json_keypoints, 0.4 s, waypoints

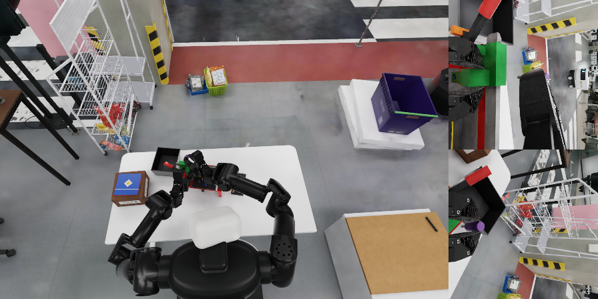R 615 151 244, 74 52 -43, 57 -82 0, 14. L 579 159 159, 88 -16 -44, -17 -98 0, 26. Camera -113 -26 1424, 55 -2 -84, -4 -100 0
{"right": {"points": [525.5, 89.5, 294.6, 605.1, 165.2, 243.5, 624.2, 137.7, 243.5]}, "left": {"points": [472.4, 177.2, 212.1, 574.6, 135.9, 159.3, 582.6, 181.2, 159.4]}}

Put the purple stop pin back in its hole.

{"right": {"points": [525.7, 89.2, 294.6, 609.1, 159.5, 243.6, 620.5, 143.1, 243.6]}, "left": {"points": [469.6, 163.3, 210.8, 571.8, 123.3, 157.7, 579.4, 166.0, 157.8]}}
